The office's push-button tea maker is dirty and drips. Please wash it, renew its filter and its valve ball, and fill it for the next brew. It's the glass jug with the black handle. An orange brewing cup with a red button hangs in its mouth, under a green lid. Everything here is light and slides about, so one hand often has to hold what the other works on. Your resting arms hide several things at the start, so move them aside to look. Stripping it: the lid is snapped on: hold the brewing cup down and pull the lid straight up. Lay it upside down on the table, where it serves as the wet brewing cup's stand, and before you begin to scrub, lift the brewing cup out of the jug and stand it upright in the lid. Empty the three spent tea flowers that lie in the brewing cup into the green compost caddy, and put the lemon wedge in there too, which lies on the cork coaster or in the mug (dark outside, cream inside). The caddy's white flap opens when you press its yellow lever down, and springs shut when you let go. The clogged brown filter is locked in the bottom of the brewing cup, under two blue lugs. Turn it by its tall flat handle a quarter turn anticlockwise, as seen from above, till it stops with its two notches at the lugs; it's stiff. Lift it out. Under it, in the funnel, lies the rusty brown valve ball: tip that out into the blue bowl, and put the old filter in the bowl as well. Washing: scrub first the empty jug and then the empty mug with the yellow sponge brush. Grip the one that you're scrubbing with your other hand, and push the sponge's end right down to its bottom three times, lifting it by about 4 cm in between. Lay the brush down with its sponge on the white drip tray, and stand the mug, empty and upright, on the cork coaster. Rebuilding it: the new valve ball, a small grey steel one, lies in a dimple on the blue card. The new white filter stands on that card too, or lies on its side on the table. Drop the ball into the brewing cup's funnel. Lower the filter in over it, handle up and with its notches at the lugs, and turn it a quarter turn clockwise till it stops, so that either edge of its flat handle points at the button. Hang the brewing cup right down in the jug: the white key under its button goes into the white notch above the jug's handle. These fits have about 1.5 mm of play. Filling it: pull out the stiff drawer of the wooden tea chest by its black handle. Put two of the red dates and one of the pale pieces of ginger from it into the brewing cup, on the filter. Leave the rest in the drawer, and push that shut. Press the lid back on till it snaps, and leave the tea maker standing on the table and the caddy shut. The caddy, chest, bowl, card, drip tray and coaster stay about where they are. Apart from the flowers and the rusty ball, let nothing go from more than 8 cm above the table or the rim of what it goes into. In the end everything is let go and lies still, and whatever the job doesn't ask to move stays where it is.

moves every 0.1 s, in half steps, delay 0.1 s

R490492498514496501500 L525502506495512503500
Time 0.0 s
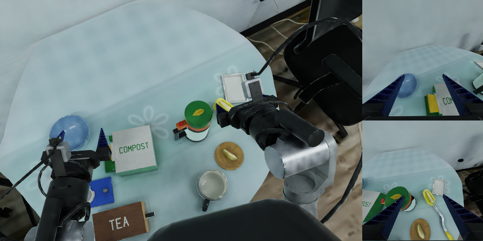C568 R535665335470557576593502536104e569662232 L430665311493525597600501507104e443660180

R483484496526492502500 L551504510490524506500
R472478489542488504500e550494405 L586502521485542511500
R462470487556484507500e571480392 L611504525482554514500e383474566
R458480478556478505500 L617506528482558514500e387466592
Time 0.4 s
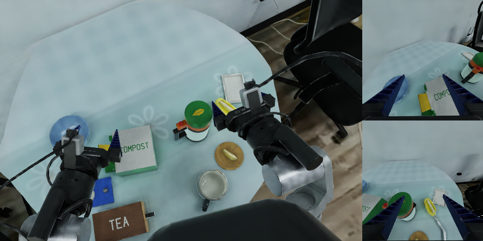C568 R531659335463534586591494542104e574661221 L443666313513534593599505484104e432658186

R456484477556478505500 L617510526478558513500
R459500476552470506500 L613508527480556516500
R458514471546462505500e631448554 L613506527482558516500
R478558470513456499500 L613508527480558516500
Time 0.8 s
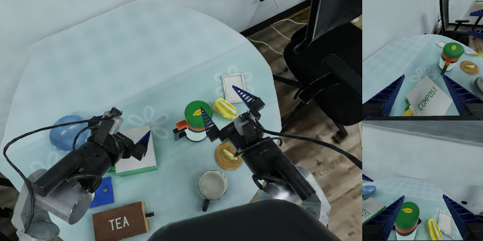C568 R521654330445496584582479553104e592653213 L469668318546550574582509443104e415650209

R488594466480448491500 L610506529480556516500
R508598475461458484500 L612506529480556516500
R515598479451466482500 L612508529478556515500
R512574482460474486500 L587506525483542512500
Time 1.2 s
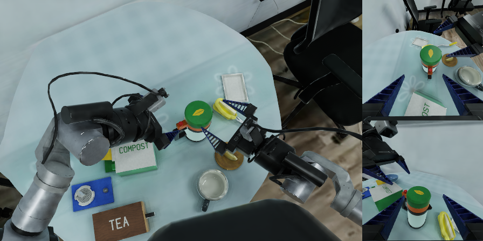C568 R520672324422511561560489579104e617633236 L493670322565565540549505413104e419639238

R511554490472480489500e509420593 L561506519487530509500
R503526495487490495500 L527508509493516504500
R502506500 L507502504
L496502499
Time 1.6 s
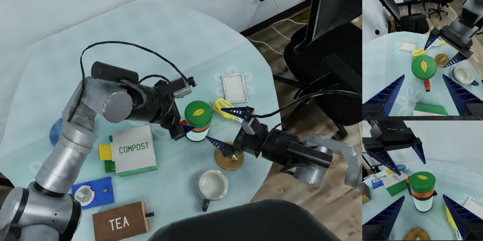C568 R522681322417526549550499586104e620619251 L504671325568570523531500405104e430631253

L498500500
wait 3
R482506508500504500500 L512514501500504500500
R465512516500508500500 L524526504500506500500
R451512523500508502500 L537536507498506500500
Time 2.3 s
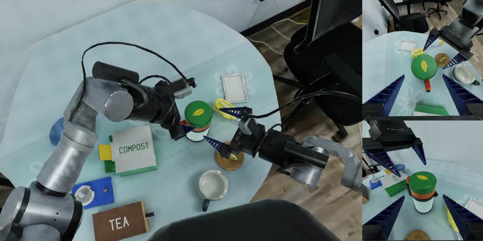C568 R519683323418526551552499585104e619622251 L505673326568570521530500405104e431631254

R447514532500506500500 L540542512
R458510531 L531534509
R472506524 L521524505
R487506513500500500468 L511512505502502500468
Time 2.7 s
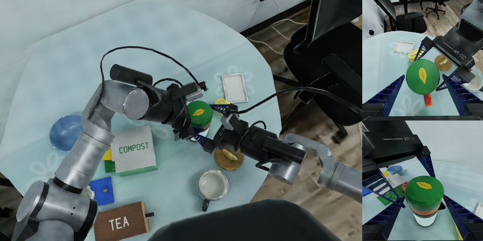C568 R510685328419526553555500584104e612632252 L512680327569570519528499404104e438632256

R497502505500500500468 L504504501502502500468
R501500502500500500481 L500500502500500500482
R500500500500500500487 L500500500500500500487
R500500500500500500487 L500498500500500500487
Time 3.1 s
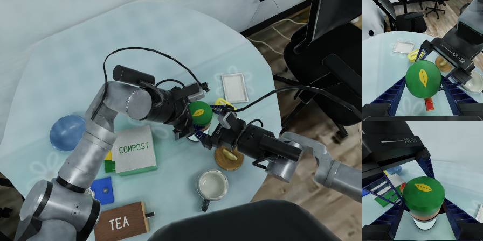C568 R509686329419526553555499584086e611633253 L513681327569570519527500404086e439632256

R500500500500500500487 L502498500500500500487
R500500500 L502492500
L500484500
L501470502e484480508
L503458503e483474510
R503504503 L490452498490492491490
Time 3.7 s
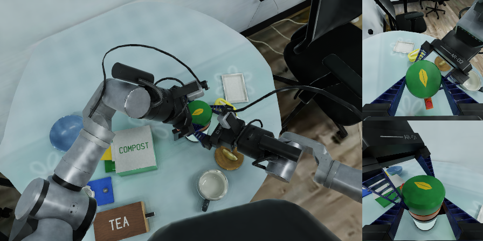C568 R508685329419526553555500584086e611633253 L513677327568570519528499404086e437630256

L474460488472484481490
R501500502500500500518 L459470490461476472490
R501500502500500500518 L453486489454470468490
R501498502500500500513 L450492486452470468490
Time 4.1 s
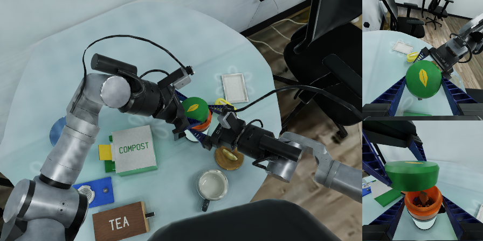C568 R509686329419526553555500584096e611632253 L508669325577562514538473411086e433629256

R498496500 L452490486454470468490
R513492491 L452488486452470468490
R527486480 L450490484453470466490
R538470462501500504500 L450490486455470466490
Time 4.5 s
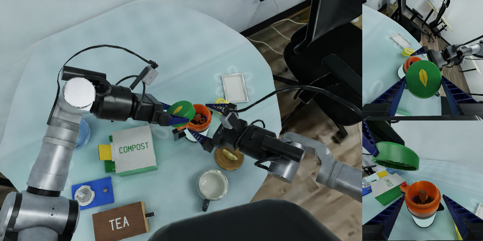C568 R511685328420526553555499583103e613631252 L499666322588546512543435437086e428632251

R537452447502498509500 L450492486452472468490
R480432448502494519500 L452488486452472468490
R421414454504492528500 L452488486454470468490
R388414454506490536500 L450490484454470468490
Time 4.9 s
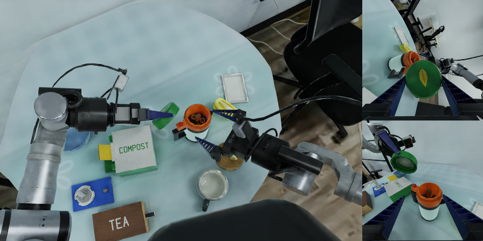C568 R511675319416518552553504585103e617628245 L489663319594529519533409474086e423637244

R386432454503490538500 L452488484455470466490
R406452463503492530500 L462492489465478473490
R428468472503494521500 L471496491476484482490
R464486485502496511500 L486496497488492491490
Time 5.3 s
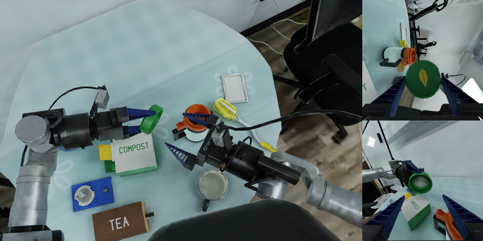C568 R491662310412497547546513588103e609640244 L480661316594516529515401507086e419642235

R489494495 L497500497
hold
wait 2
R481498510
R462498520
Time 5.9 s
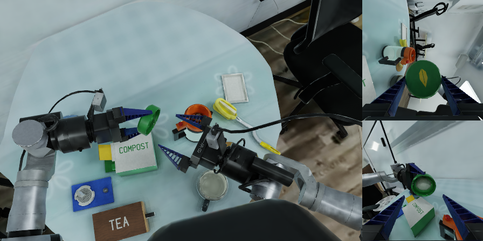C568 R487661310411494546545514588103e606643245 L479660316594515531512401510086e419643233

R446496528
R439496533
R451496525
R465498516
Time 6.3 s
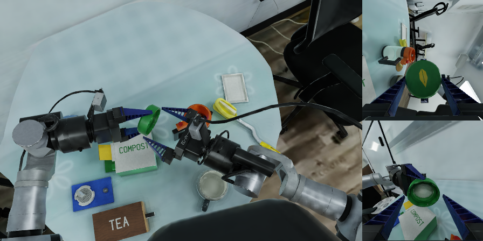C568 R477660315411494546544514588103e598647249 L479660316594515531512401510086e419643233

R484500508500500500469
R495500503502500500469
R500502500502500500482
R500500500500500500487
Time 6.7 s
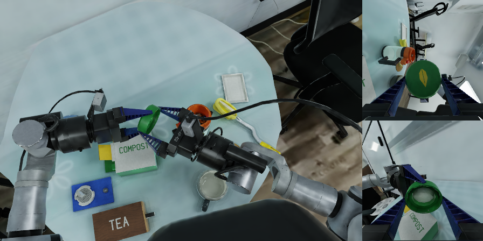C568 R473660317411493546544514588086e594648251 L479660316594515531512401510086e419643233

R500500500500500500487
R500500500500500500487
L500500500500500500518
L500500500500500500518
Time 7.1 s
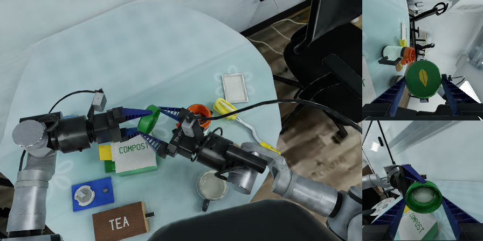C568 R473660317411493546544514588086e594649251 L479660316594515531512401510088e419643233

L500500500500500500513
hold
hold
hold
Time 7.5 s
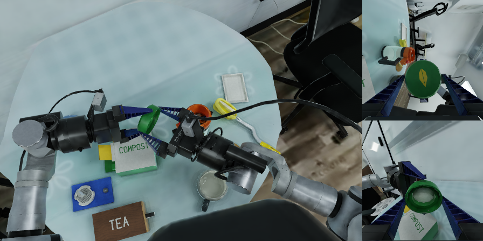C568 R473660317411493546544514588086e594649251 L479660316594515531512401510103e418643233

hold
L483498496
L465494490
L435498480495498505500
L418500474490496506500
L421516477471488520460
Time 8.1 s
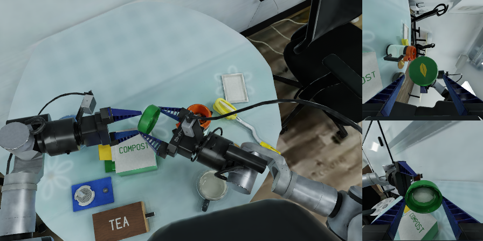C568 R473660317411493546544514588086e594649251 L470659313594517531513402513103e414641231

L435536480451482533460
R511512490491504487490 L449540481447484539460
R521524480483506475490 L455542483445484538460
R535526467473508467490 L456540487447482539460
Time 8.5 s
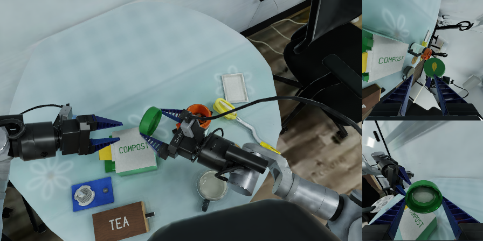C568 R475663315412502547547515587086e594650248 L456666309582548530530418549049e404634226

R528516478479506474490 L477520494472492522467
R533516473476506470490 L478520490472492522482
R544542463464510452490 L460538486451484531495
R545542457461512447490 L452538486446484536500e515460559
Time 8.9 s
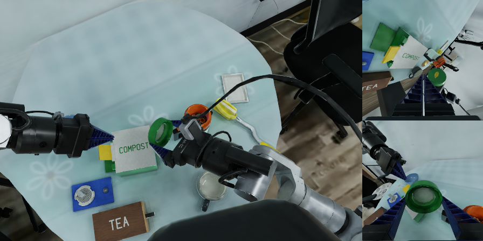C568 R483671309420536548556518581086e593652242 L449673306567572520537445574005e401626230

R539544464461510447490 L451538488445482538500
R534546471463510448490 L454538487445482538500
R526554477461510447490 L463528491458486529500
R523562483460508445490 L472520495468488521500
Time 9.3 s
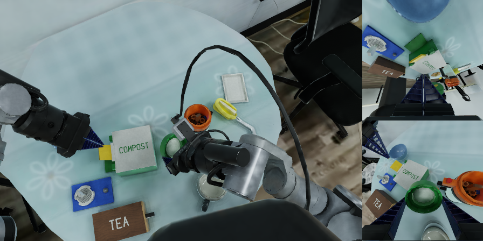C568 R492683301447576536570516569086e582652255 L440681303544590494536488593004e406618243

R518568492460510445490 L482510498483494512500
R515574496460510445490 L494500501
R515580497463510448490 L496500499e490484498
R515582497466510453490e415450547 Le490482498
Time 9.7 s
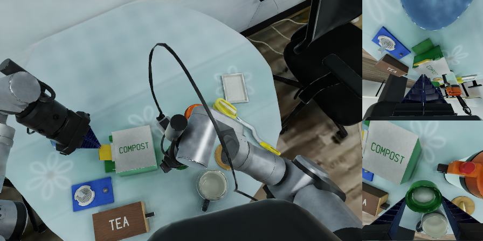C568 R496698299484598512579506561086e562646269 L438683302539591486532500595004e411616249

R511570498480506473490e457464533 L492500500
R508554508497504489490
R504540499
R500530498
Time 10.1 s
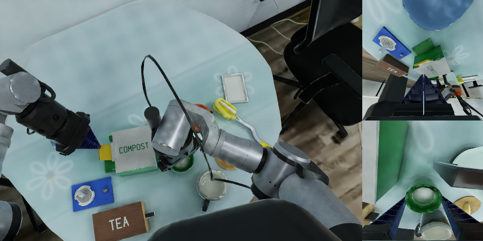C568 R498711298501600500582499558086e552641275 L437684302538591486533501595004e410614249

R500516498e507490512
R500506498e509488514
R502500507
hold
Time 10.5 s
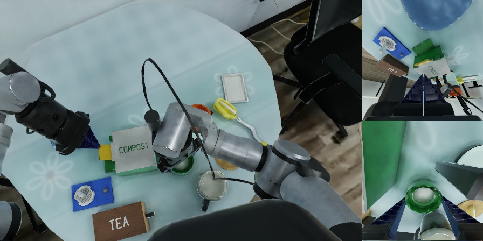C568 R498714298501600500582499558086e553640275 L437683302538591486533501595004e410614250

R500500502500500500518
R500500502500500500518
R500500500500500500513
hold
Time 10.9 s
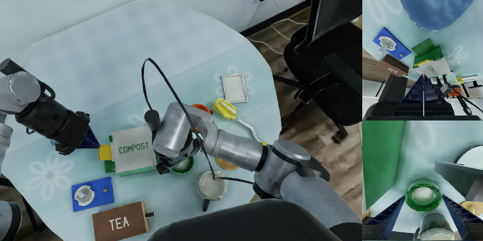C568 R498714298501600500582499558102e553640276 L437683302538592486533501595004e410613250

hold
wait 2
R500482500
R500464500
R509444504501516502460
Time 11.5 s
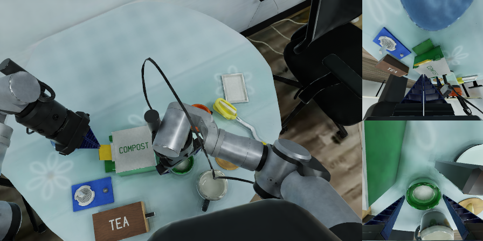C568 R498712298501600500582499558103e554639276 L437683302538592486533501595004e410613250

R519432507501532502460e532470528
R531456508500552500460e544476523
R540480512502564499477
R546492505500568500490
